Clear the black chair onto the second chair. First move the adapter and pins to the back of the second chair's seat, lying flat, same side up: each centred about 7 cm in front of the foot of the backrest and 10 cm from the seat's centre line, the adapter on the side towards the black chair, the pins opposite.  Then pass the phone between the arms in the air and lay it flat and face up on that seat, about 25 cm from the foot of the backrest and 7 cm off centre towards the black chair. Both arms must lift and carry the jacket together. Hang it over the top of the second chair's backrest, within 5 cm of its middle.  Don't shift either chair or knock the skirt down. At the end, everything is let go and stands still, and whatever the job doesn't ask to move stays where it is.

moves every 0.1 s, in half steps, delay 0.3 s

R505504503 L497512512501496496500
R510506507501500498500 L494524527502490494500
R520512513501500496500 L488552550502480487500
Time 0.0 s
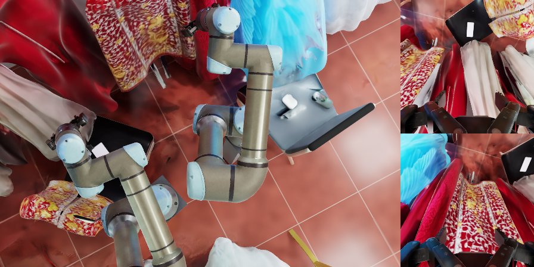C580 R492906417469588537425501434087 L384907324470588536423500436088

R527516518502498494500 L486568565504474483500
R538522525500498493500 L483596580504466476500
R543526529501498491500 L482608584503462473500
R549530530499498490500 L483624583503458471500
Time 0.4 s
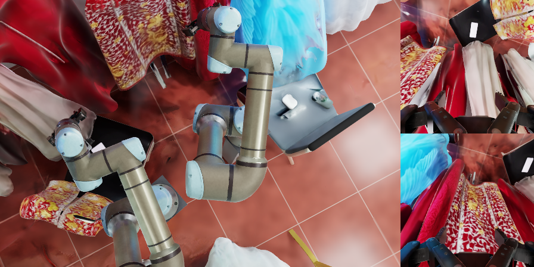C580 R494907419470588537425502434087 L383913330472589535429505430088

R552532527501498488500 L485628577502456472500
R556534528499498490500 L489634567503454473500
R559534527499498490500 L491636561501454474500
R564536526498496489500 L496642550501454474500
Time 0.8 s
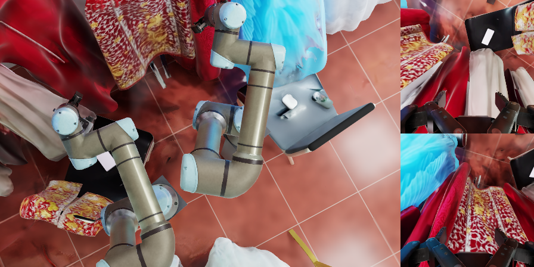C580 R502912424474589537426506433087 L379933346479593531450517415088

R567538525499496487500 L497644544498454474500
R574542523497496486500 L502648533498450474500
R578544523497496486500 L504648527498450474500
R586548519494494487500 L506650513497448476500
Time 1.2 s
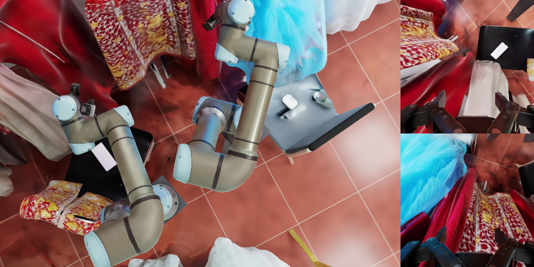C580 R513918428480591536428511431087 L378958356487596526480524405088

R591550515494494487500 L507650507497448476500
R602556510494494487500 L513650494496446478500
R607560506494492484500 L515650488496444478500
R618566496491492484500 L517648478493442478500
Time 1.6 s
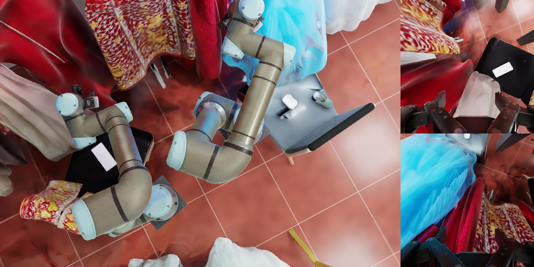C580 R528926432487593533432516429087 L379986361494597522515522404088

R623568488488490485500 L517646471492440480500
R629572475487490487500 L518638462492442483500
R628574470487488487500 L519630457492442483500
R625576456486488488500 L519618453493444486500
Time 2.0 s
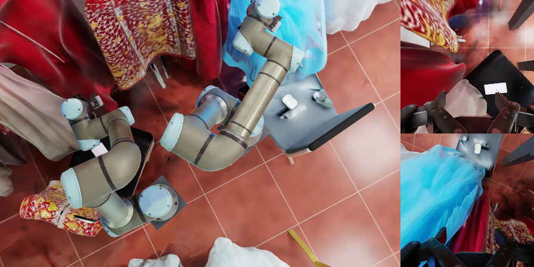C580 R548937433494596528437519425087 L382999358501598517551515415088

R621576448485488490500 L519610450493444486500
R615576435486488493500 L517600449492448490500
R611576427484486494500 L514594449494448491500
R603576417483486496500 L513586448493450493500
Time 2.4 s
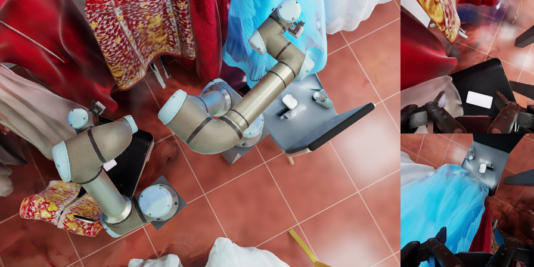C580 R571951427500598520444517419087 L385999351505599514579504439088

R595574412482486498500 L511580447494450494500
R581568410486486500500 L508568452496456495500
R569562414487486501500 L504558457497460498500
R550550425491488503500 L501544467497468498500
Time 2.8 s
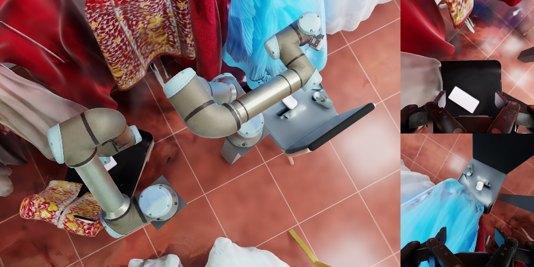C580 R591965413502599510452510413087 L388999341507599512595497468088

R539542434491492503500 L500536471497474498500
R524530453493494503500 L499524480498482499500
R518522466494496501500 L498518484500486500500
R508510484 L500508493500494500500
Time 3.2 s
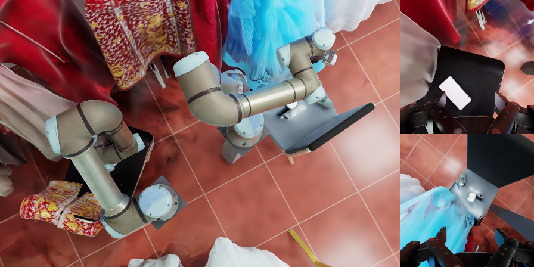C580 R603976398501600503459503409087 L389999334506599511600495492088

R503504492 L501504496
hold
hold
hold
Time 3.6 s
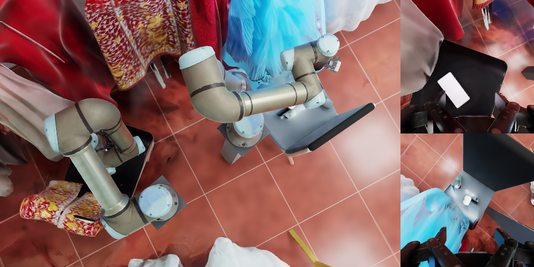C580 R606979392500600500461500408087 L389999332506599511600494500088

hold
R512516501498502499500 L498502496499496502500
R522530503496504499500 L497506493499494502500
R539562507494510498500 L496510488499488502500
R547580509491512499500 L497514483500484500500
R553614511489518495500 L495518475499478502500
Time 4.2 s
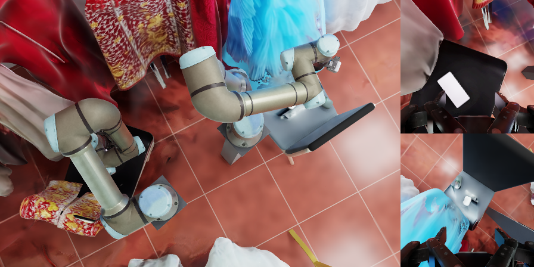C580 R607980392500600499461499408087 L389999331505599511600495501088

R553630511484518494500 L496522471499476502500
R542646509486520493500 L494522470499474504500
R533648508486520493500 L494522470501474503500
R517650504488520489500 L495520468501474503500
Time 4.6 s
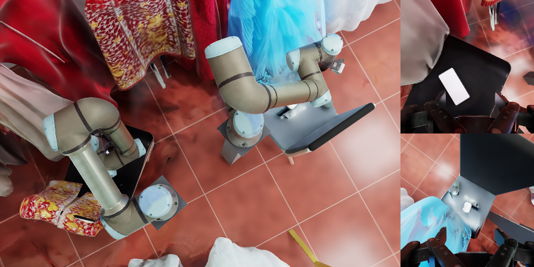C580 R616997394502600493453495412087 L388999328503599511599496511088

R506652502486520488500 L495522468499474502500
R489652498488518489500 L495522468499472502500
R481652497489518488500 L495522468501472503500
R468648498490516486500 L497524469501474503500
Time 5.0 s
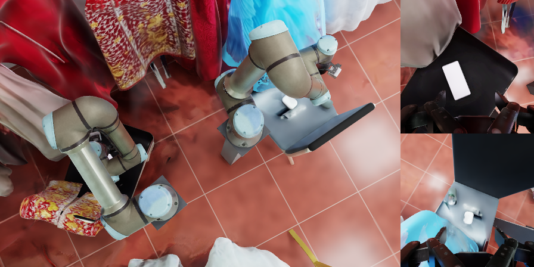C580 R621999395507598484441491420087 L387999323499599512596497528088

R462648499491514484500 L497526469501474503500
R455646506496510485500 L494532472501474503500
R455646513498506484500 L493536474501474503500
R457646514502502487500 L491554482501480503500
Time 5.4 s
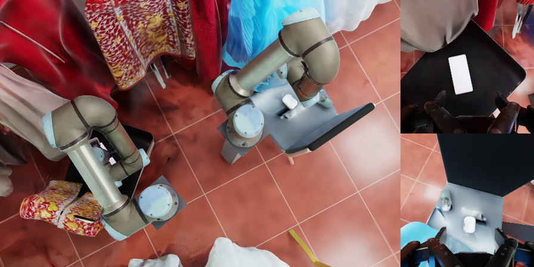C580 R618999395513596476432491427087 L386999317496599511590499544088

R463646512503500488500 L492566487502482501500
R482636498503498492500 L491588496502488501500
R499626487 L492598502500492500500
R514602478 L492596504
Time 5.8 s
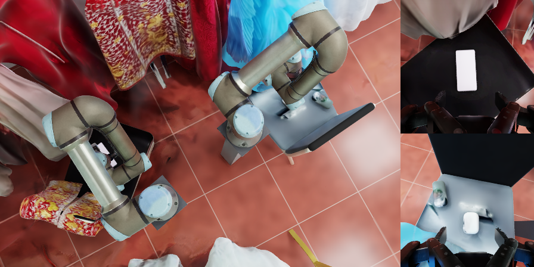C580 R610999397521594475429497430087 L385999313493599511583500556088

R514584478 L495584504
R511558483 L496560502
R508544488 L497544501
R503522495 L498522499
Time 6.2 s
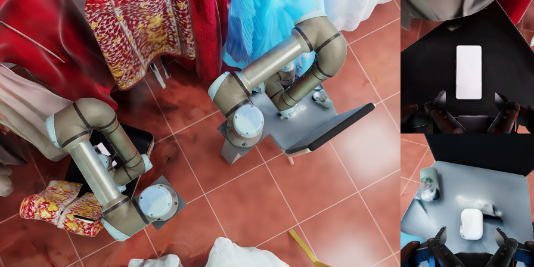C580 R610999395524594476429500429087 L383999314492599511580500560088

R501510498 L499510497
L501502498
hold
R498514496500506500500
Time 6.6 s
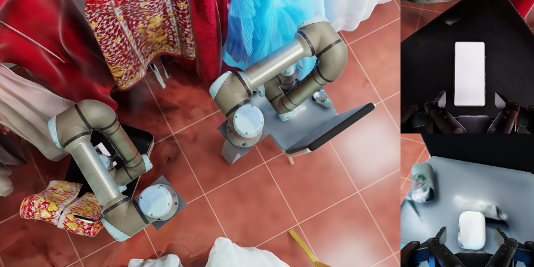C580 R611999393524594476429500429087 L383999315492599511580500560088

R496526492500512500500
R498536489500512500500
R502536489500508500500
R504530491
R504522493
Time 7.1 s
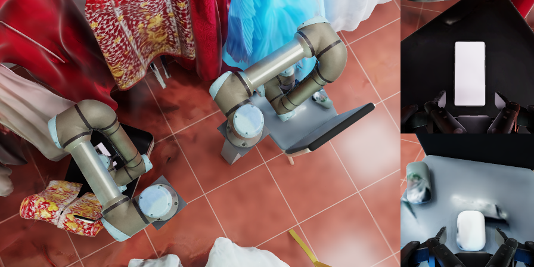C580 R611999392523594475426500432087 L383999314492599511580500560088

R502510497500500500460
R501502498500500500460
R500496500500500500460
R500496500500500500460
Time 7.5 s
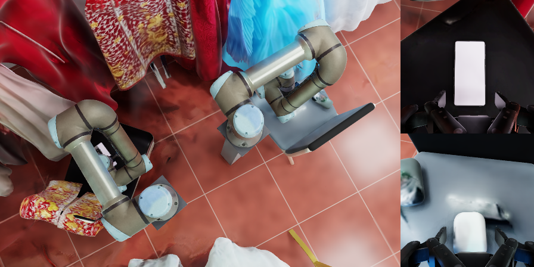C580 R612999391522594474425500434087 L383999314492599511580500560088

R502496501500500500460
R502496501500500500460
R502498501500500500460
hold
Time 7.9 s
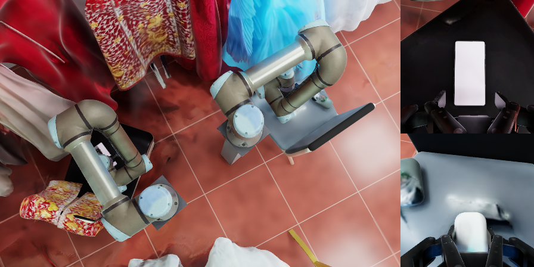C580 R612999391522594474425500434058 L383999314492599511580500560088

hold
R503482499
R503466499
R503440481500508500490
R504428464500516500490
R506444422500536500490
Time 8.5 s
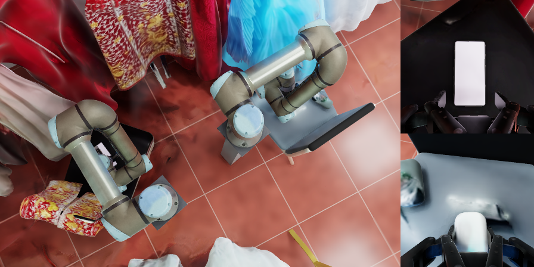C580 R612999391522594474425500434058 L383999314492599511580500560088

R506472393500548500490
R499498372500560500490
R486506373500560500490
R478512392500554500490
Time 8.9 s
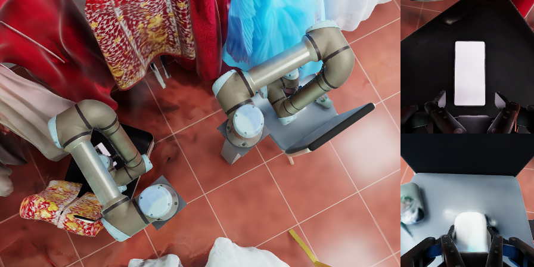C580 R613999382518594471416500446058 L383999314492599511580500560088

R474514409500546500490
R479516441500532500490
R483518460499522502490
R491512484499508502490
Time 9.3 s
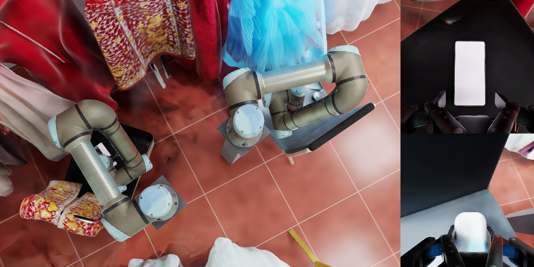C580 R611999360507594467402500479058 L383999314492599511580500560088

R496506492
hold
hold
hold
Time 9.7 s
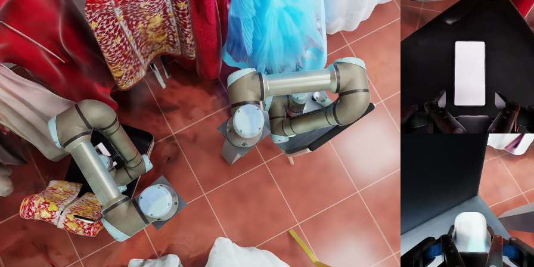C580 R609999354503594466400500491058 L383999314492599511580500560088

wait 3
R500510500
R500520500
R500530500
R500534500
R500532500
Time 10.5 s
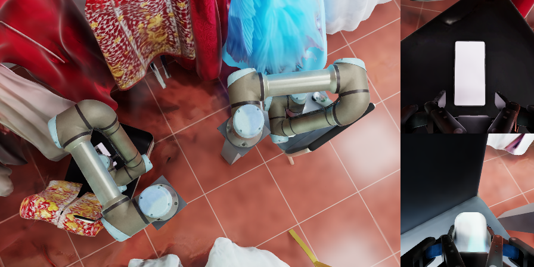C580 R609999354503594466400500491058 L383999314492599511580500560088

R500526500
R500518500
R500514500
R500508500500500500522
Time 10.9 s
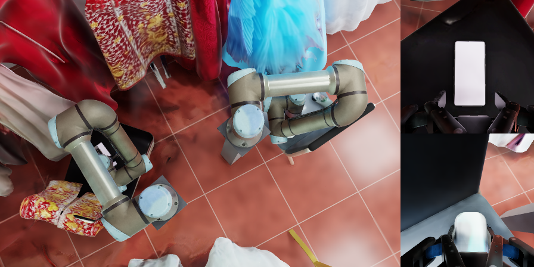C580 R609999354503594466400500491058 L383999314492599511580500560088

R500504500500500500522
R503500499500500500522
R503500499500500500515
hold
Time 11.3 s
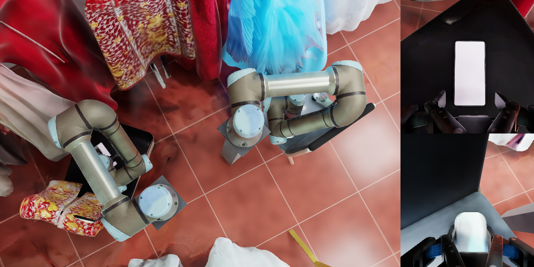C580 R608999354503594466400500491060 L383999314492599511580500560088

hold
hold
hold
R501484506
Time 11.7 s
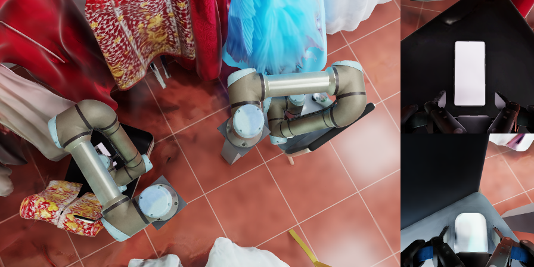C580 R608999353503594466400500491079 L383999314492599511580500560088

R502470511
R505444525500496500500
R510428535500494500500
R547442560503470499508
R582466576504450501508
R608492591504434501508
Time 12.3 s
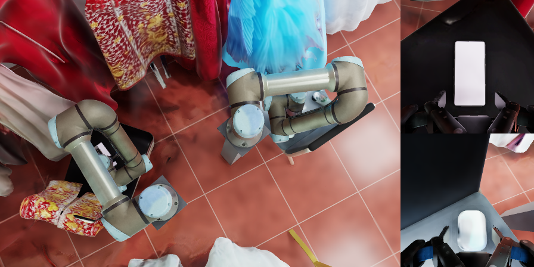C580 R609999356503594466401500490079 L383999314492599511580500560088

R611496593502436501500
R607502595500436500500
R604500596500438500500
R593502588498444499500
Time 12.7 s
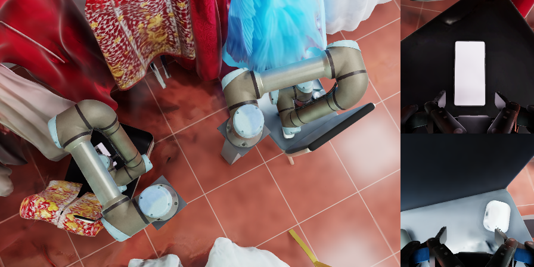C580 R624999370513595470408500460087 L383999314492599511580500560088

R583502581498450499500
R564512562498462499500
R554520548499470497500
R533528522500484500500
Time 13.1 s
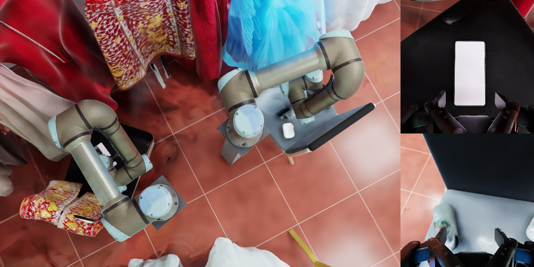C580 R643999387523594477430500429087 L383999314492599511580500560088

R516530508500492500500
R503520499
R498510499
R496502499
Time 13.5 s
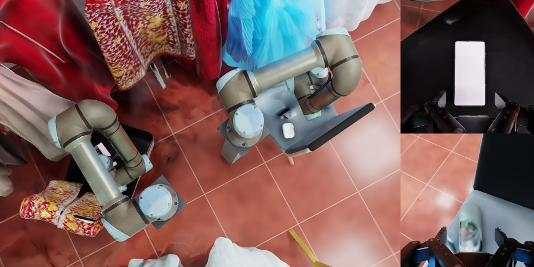C580 R652999394528594480443500418087 L383999314492599511580500560088

R496502499
R496502499
R497502498
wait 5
R500514500500498500500
R498526499500496500500
R501536498
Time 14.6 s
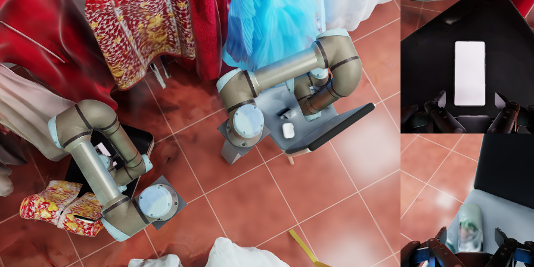C580 R652999394528594481443500418087 L383999314492599511580500560088

R506536494
R509528497
R508520496
R504508501500500500460
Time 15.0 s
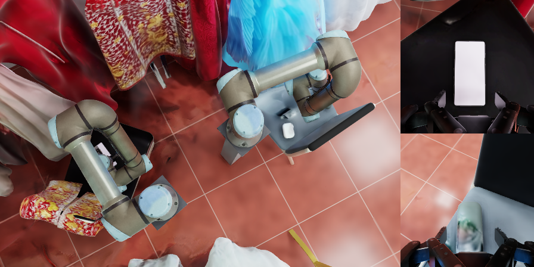C580 R652999394528594481445500417087 L383999314492599511580500560088

R503502499500500500460
R502496501500500500460
R502494501500500500460
R503494502500500500460
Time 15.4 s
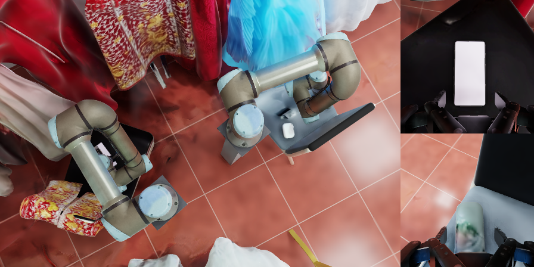C580 R653999393528594481445500417078 L383999314492599511580500560088

R505496503500500500460
R505496503500500500460
R505496503501500498460
R503496502501500498460
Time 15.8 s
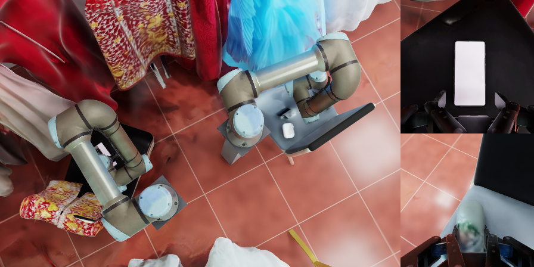C580 R653999393528594481445499417045 L383999314492599511580500560088

hold
hold
hold
hold
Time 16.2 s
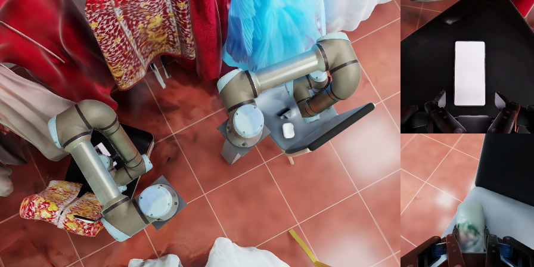C580 R653999393529594481445500417045 L383999314492599511580500560088

hold
R500484500
R502466501
R499436490500504500490
R497420479500510500490
R490448450500522500490
R486488431500530500490
